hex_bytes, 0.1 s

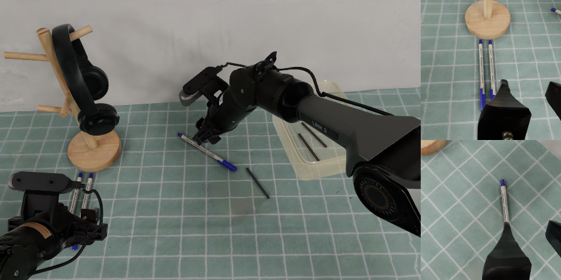R -19 570 451, -34 89 29, 66 1 75, 45. L -242 542 252, 4 76 65, 100 2 -9, 50. Camera 641, -3 80 60, 100 4 0

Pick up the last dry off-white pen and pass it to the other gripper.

8087EC81F8078087F28DD8008008008008008007FD
